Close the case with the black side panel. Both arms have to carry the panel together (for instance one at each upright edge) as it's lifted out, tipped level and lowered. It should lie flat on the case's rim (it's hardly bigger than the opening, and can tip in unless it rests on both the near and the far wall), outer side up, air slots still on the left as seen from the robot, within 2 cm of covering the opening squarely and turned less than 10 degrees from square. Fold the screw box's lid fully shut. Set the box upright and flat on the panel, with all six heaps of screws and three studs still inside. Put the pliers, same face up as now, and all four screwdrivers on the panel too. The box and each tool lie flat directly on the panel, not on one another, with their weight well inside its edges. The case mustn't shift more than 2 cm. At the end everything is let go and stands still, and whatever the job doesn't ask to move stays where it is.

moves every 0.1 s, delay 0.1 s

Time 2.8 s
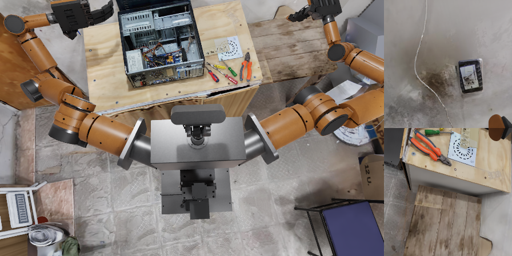C575 R621730466458588522466507406150e700703351 L364737470473544585578458547151e331754380

R458502510487495490500 L495513512500497499500
R455509514488496489500 L494513511500497499500
R454512517489498491500e436448536 L494514511500497498500
R456518519490499492500 L495514512500496498500
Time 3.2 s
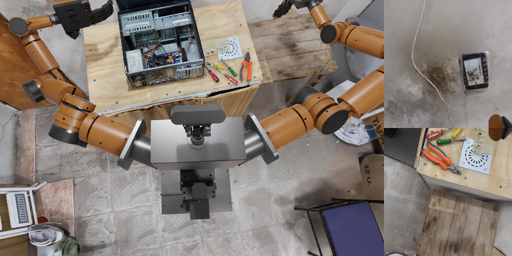C575 R599733472471596499472491404150e675673366 L361744476469544584574456550151e332758379

R458520523492500493500 L495514512500496499500
R459523523494501495500 L495514511500497499500
R459524523496501495500 L495514511500496499500
R460526523497501496500 L495514511500496499500
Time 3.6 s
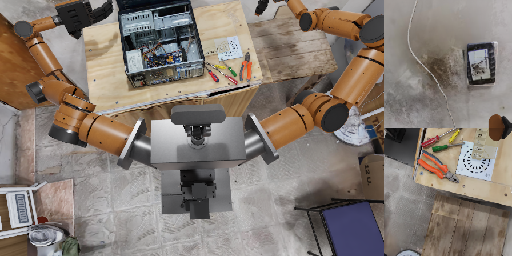C575 R581741482480597491469485406150e649665380 L358750481465545582570455555151e334761378

R461526523499502497500 L495513511500496499500
R462528522 L495513511500496499500
R462529521500500498500e459522526 L495514512500496499500
R462529520501501499500 L495514512500495498500
